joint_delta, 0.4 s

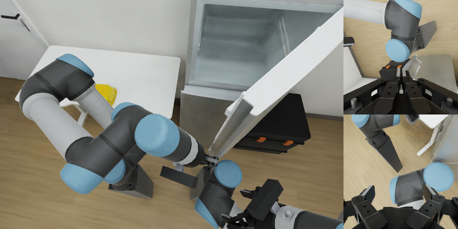R joints -120 -169 109 -58 -90 18, -125 -197 541, 23 40 -89, 69 -71 -14, 85. L joints -307 -128 112 -96 -71 75, -5 -115 556, 5 -48 -88, 33 84 -44, 1. Camera -140 -18 1116, 47 2 -88, 4 -100 -1

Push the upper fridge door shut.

L479492495491523519499
